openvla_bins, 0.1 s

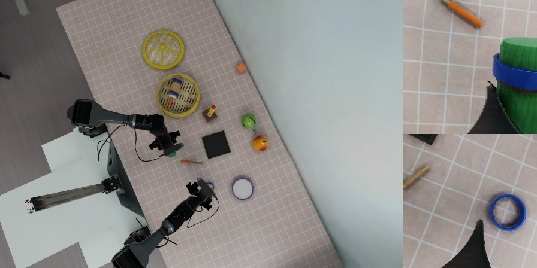R 16 266 1103, 37 -15 92, 69 70 -17, 63. L -156 59 1104, 7 43 90, -88 44 -14, 38. Camera 1199, 0 -12 -99

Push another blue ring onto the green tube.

128 128 129 128 126 132 160 128 128 128 128 128 128 83
